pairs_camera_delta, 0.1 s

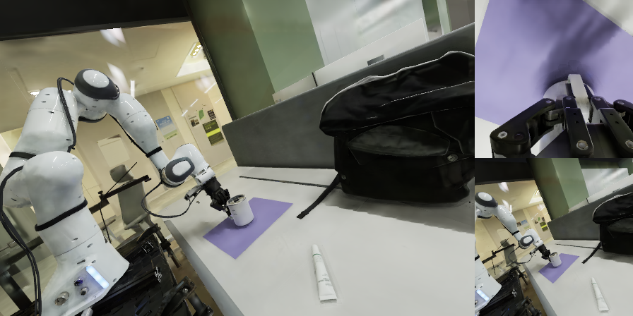R -33 233 827, 57 82 6, 37 -32 87, 14. Camera 419, -38 -90 -19

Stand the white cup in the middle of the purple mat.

position x=+9 y=+5 z=+4 rotation rx=+0.9 ry=+1.0 rz=-0.8 grip=-14
